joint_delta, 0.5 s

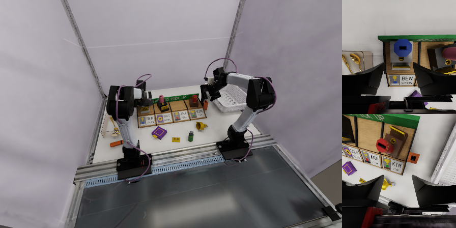R joints 4 81 63 -41 -16 -3, 321 -238 145, 48 31 -82, 26 -94 -20, 89. L joints -14 94 59 -12 -9 -11, 407 224 97, 69 -1 -72, 0 -100 1, 89. Camera -432 176 756, 72 -14 -68, -19 -98 0

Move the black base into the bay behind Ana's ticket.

L292483544490205301501
